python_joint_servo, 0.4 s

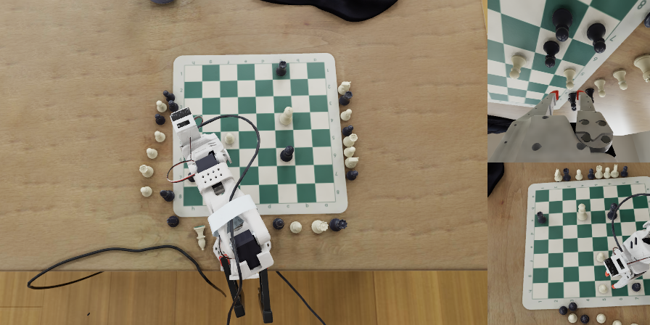R joints -22 -33 56 36 -269, 183 79 61, 49 19 -85, -34 94 2, 23. Camera 1 0 715, 20 -2 -98, -7 -100 1
arm.servo_j([-0.379, -0.584, 0.977, 0.624, -4.696])
arm.gripper.move(0.023)

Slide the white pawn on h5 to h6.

arm.servo_j([-0.375, -0.590, 0.967, 0.625, -4.706])
arm.gripper.move(0.024)
